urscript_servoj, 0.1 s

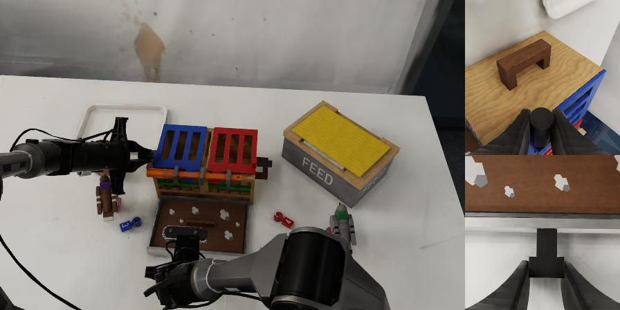R joints 70 115 -63 -42 41 108, 185 40 20, 47 0 -88, 0 -100 0, 24. L joints -5 99 -50 -89 30 -4, 408 179 118, 58 -50 -64, 74 0 67, 16. Camera -152 -69 821, 63 5 -77, 8 -100 0
servoj([1.2246, 2.0088, -1.0983, -0.7327, 0.7235, 1.8889]) # right
rq_move(194) # right
servoj([-0.0843, 1.7298, -0.8666, -1.5611, 0.5273, -0.0695]) # left
rq_move(215) # left

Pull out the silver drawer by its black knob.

servoj([1.2692, 1.9897, -1.0756, -0.7151, 0.7300, 1.8839]) # right
rq_move(255) # right
servoj([-0.0918, 1.7233, -0.8642, -1.5877, 0.4878, -0.0728]) # left
rq_move(255) # left
